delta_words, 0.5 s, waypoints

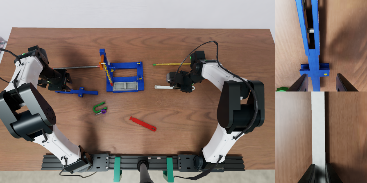R 205 779 308, -43 90 2, 3 0 100, 13. L -332 733 293, 22 98 2, 7 -4 100, 34. Camera 796, 1 94 34, 100 -1 0

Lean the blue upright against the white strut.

R right 0 tipaway 0 close 13 L right 12 down 13 near 12 tipnear 3 ccw 1 tipright 2 open 1
